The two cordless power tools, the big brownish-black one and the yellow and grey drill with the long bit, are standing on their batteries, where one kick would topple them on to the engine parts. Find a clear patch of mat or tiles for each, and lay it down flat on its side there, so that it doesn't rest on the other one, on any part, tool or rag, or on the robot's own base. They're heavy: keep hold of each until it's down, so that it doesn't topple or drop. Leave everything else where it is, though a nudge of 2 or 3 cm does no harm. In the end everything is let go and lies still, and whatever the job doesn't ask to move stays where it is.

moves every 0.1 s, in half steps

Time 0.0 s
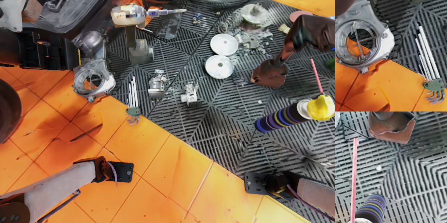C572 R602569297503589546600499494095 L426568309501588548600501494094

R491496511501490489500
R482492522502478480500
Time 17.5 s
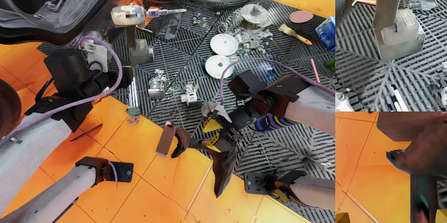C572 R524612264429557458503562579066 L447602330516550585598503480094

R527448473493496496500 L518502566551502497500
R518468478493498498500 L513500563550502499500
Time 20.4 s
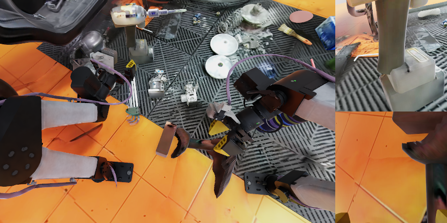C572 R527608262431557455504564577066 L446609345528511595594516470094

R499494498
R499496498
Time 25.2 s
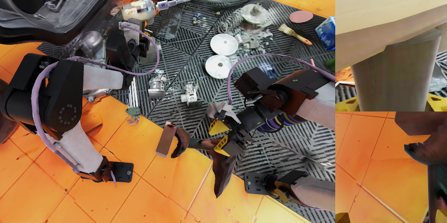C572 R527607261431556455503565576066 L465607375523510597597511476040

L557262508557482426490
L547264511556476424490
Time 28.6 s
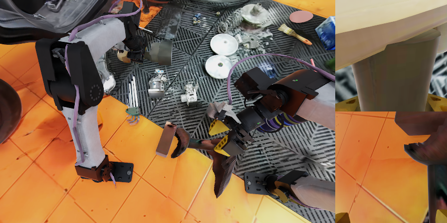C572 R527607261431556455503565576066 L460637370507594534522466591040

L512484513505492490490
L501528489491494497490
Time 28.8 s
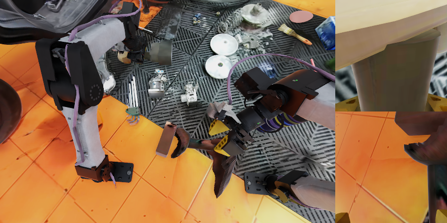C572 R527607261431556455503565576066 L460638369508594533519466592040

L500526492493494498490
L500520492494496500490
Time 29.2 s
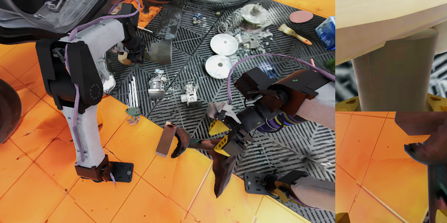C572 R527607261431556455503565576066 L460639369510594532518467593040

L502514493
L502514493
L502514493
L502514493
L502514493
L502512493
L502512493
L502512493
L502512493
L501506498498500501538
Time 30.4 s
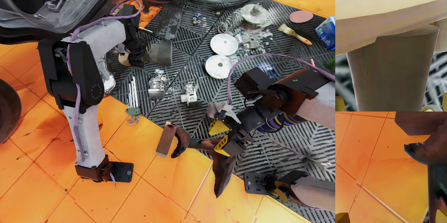C572 R527607261431556455503565576066 L461640369510595531518467593075

L494490502
L490464495502500501500
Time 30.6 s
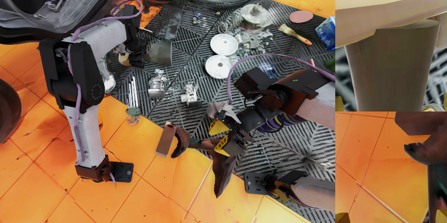C572 R527607261431556455503565576066 L461640369510595531518468593077

L490440486502498506500
L493414469503498518500
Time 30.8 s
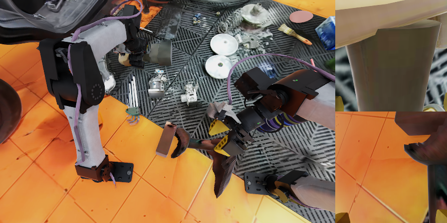C572 R527607261431556455503565576066 L461640369509595531518468593077

L499384456505496530500
L501358441509496537500
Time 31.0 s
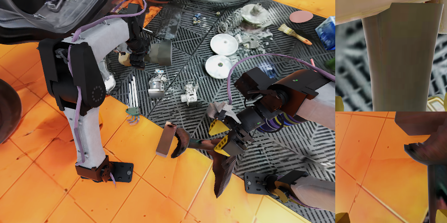C572 R527607261431556455503565576066 L463635365502595530521470593077

L496344432513494542500
L478348415509490522500
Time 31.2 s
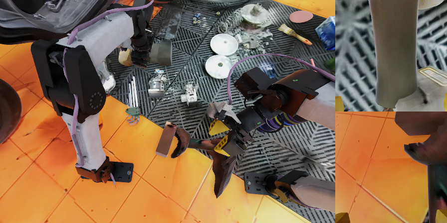C572 R527607261431556455503565576066 L467625361495594533525469592077

L461358399501486502500
L451380396495490483500
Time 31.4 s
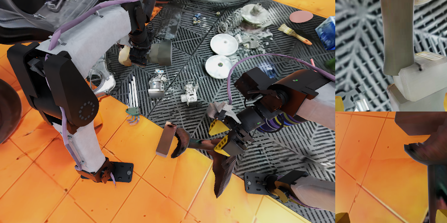C572 R527607261431556455503565576066 L466615354494593535523467592077

L449400401491494471500
L458420412493502471500
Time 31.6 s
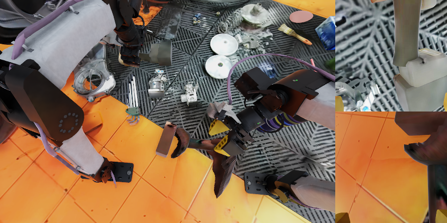C572 R527607261431556455503565576066 L462608349499594535518466592077

L470432421496506472500
L484452442497508482500
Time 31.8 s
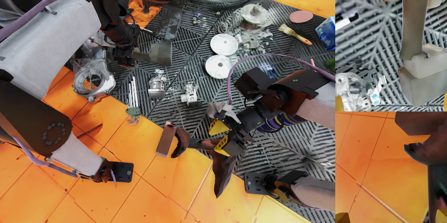C572 R527607261431556455503565576066 L460604344505594534516466593077

L492466461496508489500
L492478475498506494500
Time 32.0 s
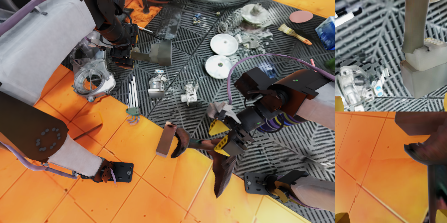C572 R527607261431556455503565576066 L461603343508594533517466592077

L489484478497504497500
L488482481
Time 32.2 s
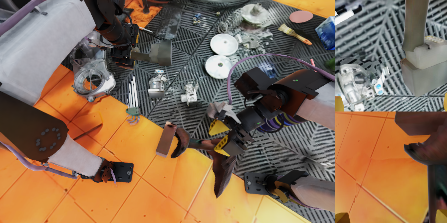C572 R527607261431556455503565576066 L461603343509594533517466592077

L486482481
L486482481
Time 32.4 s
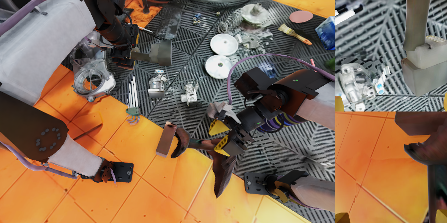C572 R527607261431556455503565576066 L461603342509594533517466593077

L486482483
L486482483
L485482484
L486482483
L486482483
L486482483
L486482483
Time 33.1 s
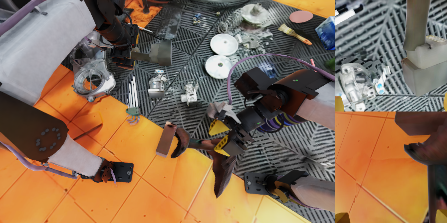C572 R527607261431556455503565576066 L461603342509594532517466593077

L486482483
L487482485
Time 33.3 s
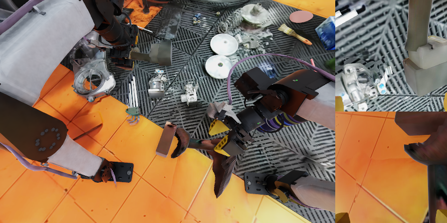C572 R527607261431556455503565576066 L460602341509594532517467593077

L490482488
L495488491
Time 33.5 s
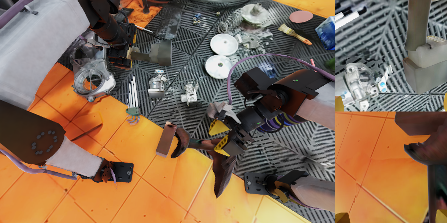C572 R527607261431556455503565576066 L460601341510594533517466592077

L498498494
L499504498
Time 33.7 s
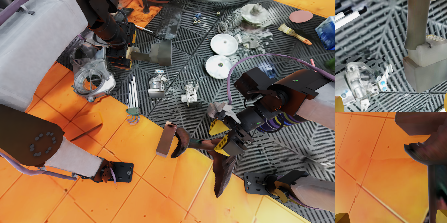C572 R527607261431556455503565576066 L460600340510594533518466592077

L499504498
hold
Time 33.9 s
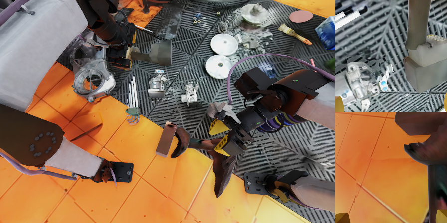C572 R527607261431556455503565576066 L460600340510594533518466592077

hold
hold
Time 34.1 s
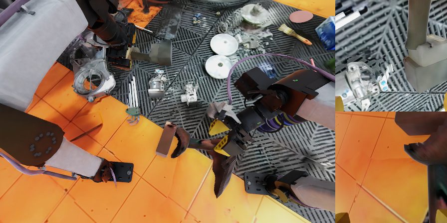C572 R527607261431556455503565576066 L460600340510594532518466592077

done
